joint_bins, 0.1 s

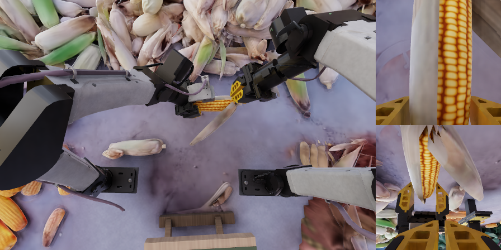R joints 9 92 65 -66 -34 87, 247 -133 214, -12 55 -83, -98 -20 2, 4. L joints -39 107 54 -12 26 38, 259 -28 107, 4 -58 -82, -99 -11 4, 47. Camera 54 -5 660, 23 2 -97, 2 -100 -1

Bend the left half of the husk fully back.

130 128 127 131 128 131 0 129 126 127 127 128 129 8
